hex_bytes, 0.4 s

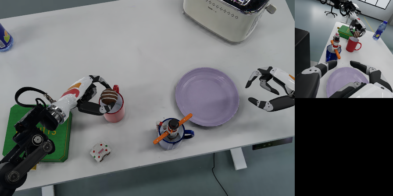R 251 724 304, -95 24 -17, -24 -27 93, 24, tips -8 108 204, -9 156 208, -16 119 145, -37 124 145, -55 128 144. L -108 815 328, 85 53 -1, -8 15 99, 46, tips -16 111 185, -12 184 187, 1 134 131, 21 141 129, 39 150 128. Camera 948, 0 93 37, 100 0 0

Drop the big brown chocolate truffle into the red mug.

800800800800800800B8480080080080080080080080080080080080080080080086C80E854800800800FFF800800800800800800800800800800800800800800800
